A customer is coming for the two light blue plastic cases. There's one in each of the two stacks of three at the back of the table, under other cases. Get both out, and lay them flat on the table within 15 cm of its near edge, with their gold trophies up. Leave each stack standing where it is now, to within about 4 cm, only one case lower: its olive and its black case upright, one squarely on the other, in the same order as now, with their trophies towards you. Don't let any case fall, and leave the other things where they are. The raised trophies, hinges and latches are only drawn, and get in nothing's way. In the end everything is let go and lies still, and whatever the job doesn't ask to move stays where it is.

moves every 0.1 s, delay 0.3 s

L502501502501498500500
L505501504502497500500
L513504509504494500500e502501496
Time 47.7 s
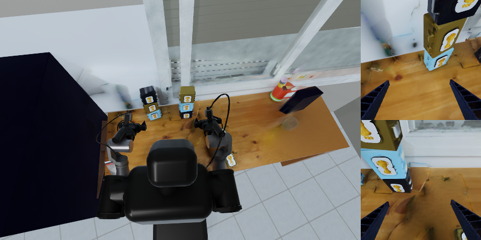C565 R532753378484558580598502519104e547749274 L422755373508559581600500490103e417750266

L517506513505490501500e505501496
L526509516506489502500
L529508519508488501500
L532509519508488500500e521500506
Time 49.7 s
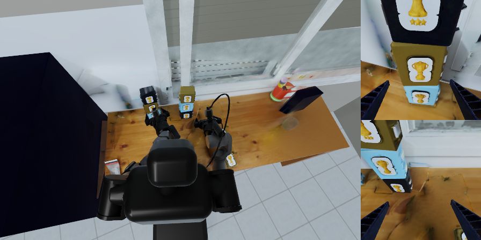C565 R532753378484558580598502519104e547749274 L447762394458531586590500544103e433746287

L499499504
L497497508
Re520497500 L493496516e487492519
Re526495500 L490497521e483489525
L488496524
L490498523
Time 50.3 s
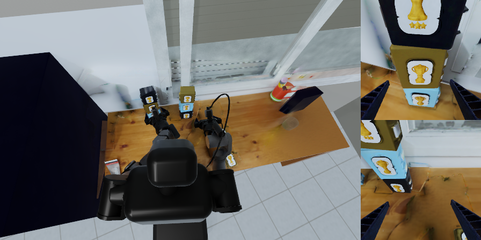C565 R532753378484558580598503518104e547749274 L446761396458531585590500544103e432745289

Re525494500 L491499518e488489518
Re530492501 L494500512e486489517
R495503502501499499500 L498498507501501501490
R489504505503500501500 L500499502500501500490
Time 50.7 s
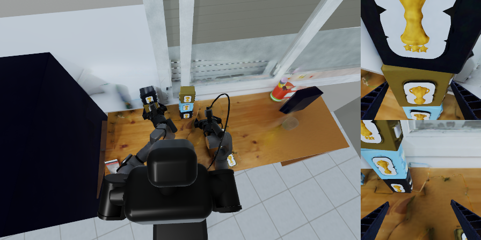C565 R532753378484558580598503518104e552748274 L442761405458531585590500544103e428741297

R481507510505501501500 L500500500500500500470
R475510513507501501500e504500494 L500500500500500500475e492493508
R470511513508500502500e507499495 L500495500500500500481e489491511
R472513512507500501500 L500489500500501501481
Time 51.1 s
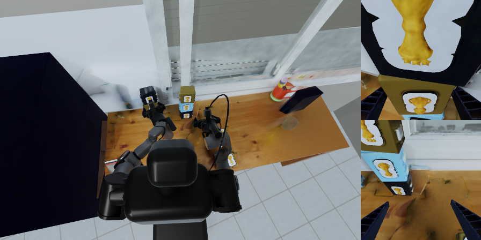C565 R530754380484555582598501518104e555748273 L441760407459531586590500543092e424738301

R470513513507500502500 L487484500501502500481
R470513513507500502500e498500501 L473483500501504500490
R471514512507500502500e502499504 L456490499501505500490
R470513513508500501500 L452496499501506499490
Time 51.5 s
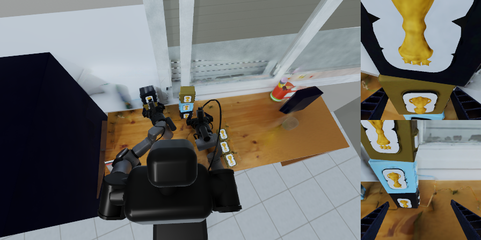C565 R519756387486544589599500516104e551749271 L440758407459531586591501542089e420737302

R476511509506500502500 L449501498500506499490
R482510505503499502500e508498508 L450503498500506500490
R493506502e522496511 L459518498500504500490
R497503500 L468534498500503500490
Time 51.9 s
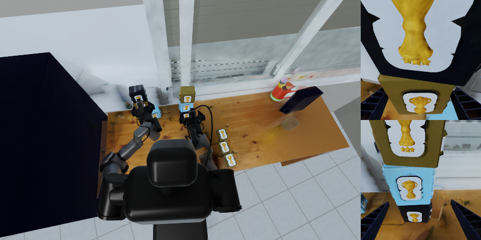C565 R508760393487533594599499514104e546750271 L423756407467531589594500535089e403736297

R500503499 L480547497
R500504498 L483551498
R500504498e522495509 L490549498
R500503498e525494510 L490544498
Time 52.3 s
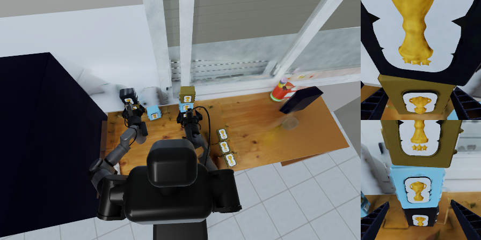C565 R505761394487531594599500514104e548749274 L408765407472530591596500529089e392734289

L493530499
L495519499
L497506501e505503499
Re511497505 L499502501e504503499
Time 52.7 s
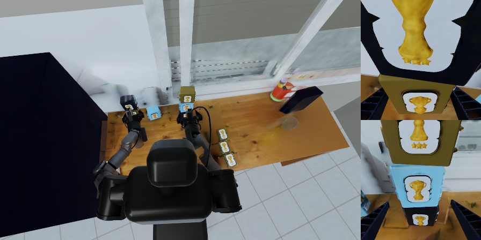C565 R505761394486531594599500515104e552748276 L404783406472530591596501529089e395738286

Re509497505 L499498501
L498499501
L499498501
L499498501
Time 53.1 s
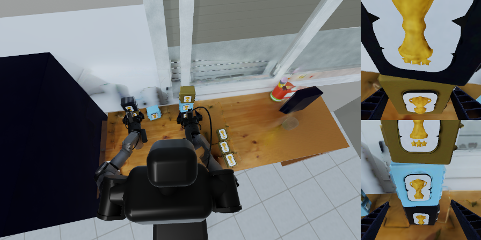C565 R505762394486531594599501515104e553748276 L403786406472531591596501529089e397739285

L500498501
hold
hold
hold
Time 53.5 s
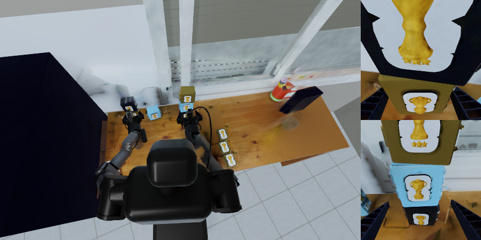C565 R505762394486531594599500515104e554747277 L402786406472531591596501529089e397739285

hold
R499500505 L500504500
R498499509 L500507500
R497499517 L501510500
R496498524 L501510500
R497498528e500492528 L500507500
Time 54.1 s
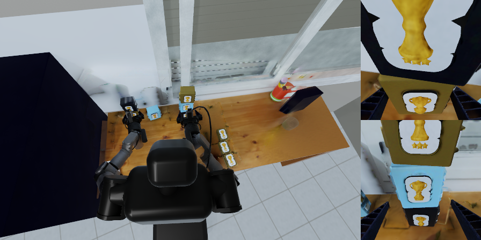C565 R505762395486531594599500515104e554747279 L402787406472530591596500529089e398739286

R497499527e501491528 L500503500
R498500521 L501500500500500500515
R497501514 L501500500500500500515
R499501507500500500490 L503501494500500500512
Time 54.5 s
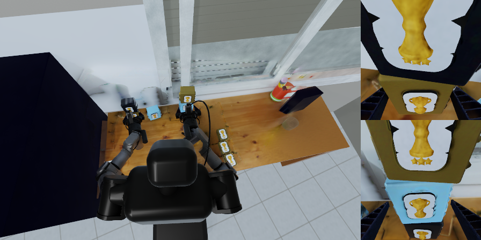C565 R504761404486531594599501514104e553745287 L402790406472531591596500529089e399740286

R500500503500500500490 L503501488
R500500501500500501470e506497504 L507501474
R500500501500500501475e507496505 L510501464
R501495500500500499484 L518502463
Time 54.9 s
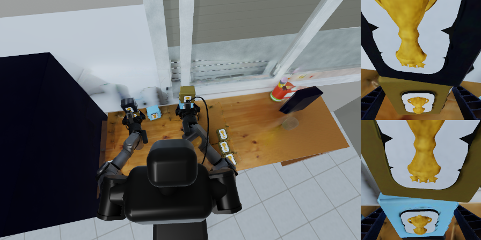C565 R503761409486531594599500515097e552743292 L403789405472530591596500529102e399740284

R501490500500500499484 L523502468
R515485502501500500484 L530502480
R529482504 L533504488499499499500
R545488506 L533503494
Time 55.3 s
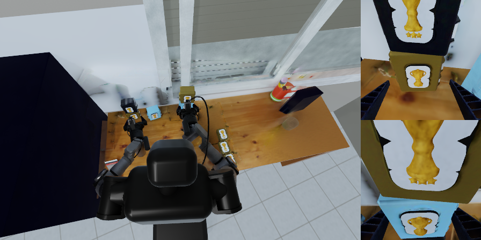C565 R503760409486532594599500515086e555742293 L408788393472530591596501530102e398742276

R549494506 L533503496
R554500506 L532503498e526508503
R552503505 L533504499500499501500e527507506
R544520504 L532503502
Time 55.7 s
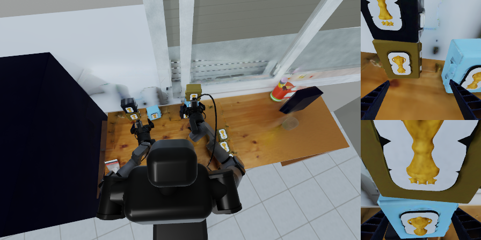C565 R515756410485531594599500516086e564739293 L421789388471530591595500531102e405746274

R535535504 L532504505
R523547501 L531503508499499500500
R517550501 L530504509
R511547501 L523502509e514494522
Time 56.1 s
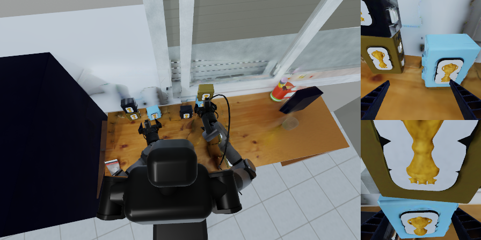C565 R533761412485530594599500516086e574735288 L435789389470530591595500531102e415748277

R512543501 L514503507e506493521
R509528501 L506501504
R507518501 L503502500
R504506502 L500502499
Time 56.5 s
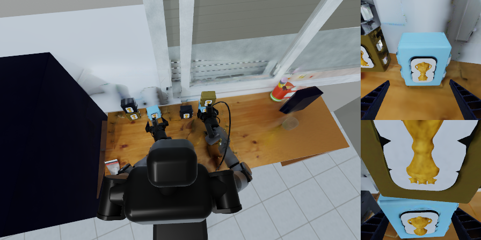C565 R539781412485530594599499516086e570739285 L445790393469531590595500532102e423747284

R501500502 L500502499e498498505
R500496503 L500502499e498498505
R500496502
R500496502
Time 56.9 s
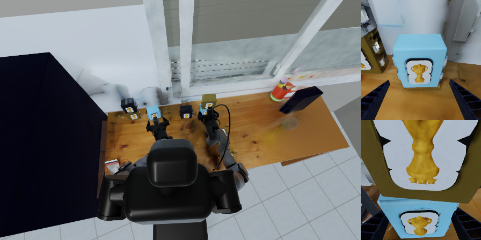C565 R541788412486531594599499515086e566741285 L446790393469530590595500532102e424746287

R500497502
R501497502
R501498501
hold
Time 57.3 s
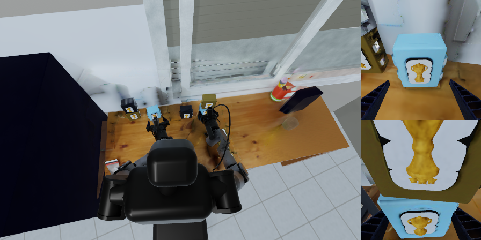C565 R541788412486531594599500515086e566741285 L446790393469530590595500532102e423746287

hold
hold
hold
R500504500 L498500504
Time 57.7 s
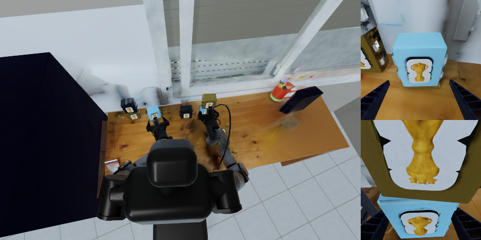C565 R541787413486530594599500515086e566741285 L446790393469531590595500532102e423746288

R500508500 L497501509
R500510500 L495500517
R500509500 L493500523
R501506500 L492499526e499488523
R501503500 L492500525e499486524
R501501500499500500518 L494498520
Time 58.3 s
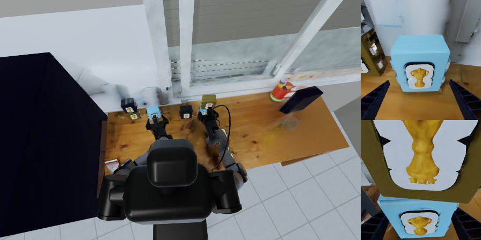C565 R541790412486530594599500515086e565742285 L445791398469531590595501532102e423744291

R500501500499500500518 L496499514
R500501494500500500514 L498500507500501500491
R501502486 L501499502500500499491
R505501472 L501500500500500499470
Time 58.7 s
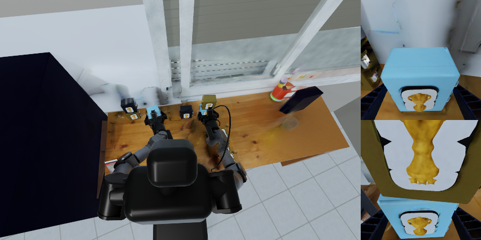C565 R541791413486530594599500515095e565742285 L442791407469530590595501532102e424740298

R508500462 L501500500500500500475e497496506
R508491464498502500500 L502493498500500500483e492496505
R506480472497503500500 L503486497500501500483
R500470486497503500500 L508478482498501499483
